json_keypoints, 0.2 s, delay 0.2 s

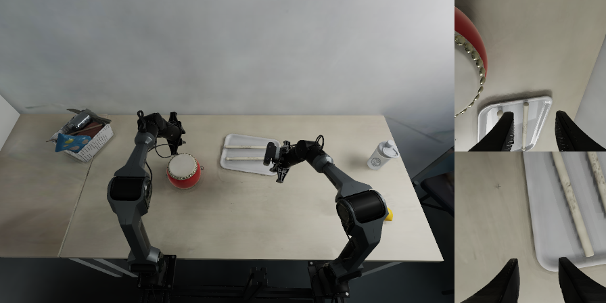R 376 -118 132, 25 34 -91, 96 -23 17, 35. L 466 248 183, 40 -27 -87, 92 9 39, 35. Camera -144 35 1022, 55 3 -84, 4 -100 -1
{"right": {"points": [346.5, -159.7, 241.0, 349.7, -112.2, 127.4, 402.5, -124.7, 137.0]}, "left": {"points": [417.6, 281.4, 287.7, 490.8, 251.0, 193.6, 440.6, 245.8, 172.1]}}

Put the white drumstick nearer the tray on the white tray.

{"right": {"points": [342.9, -161.4, 240.0, 346.2, -113.9, 126.3, 399.3, -127.1, 135.9]}, "left": {"points": [417.6, 281.2, 287.7, 491.5, 250.9, 193.8, 440.0, 245.6, 171.8]}}
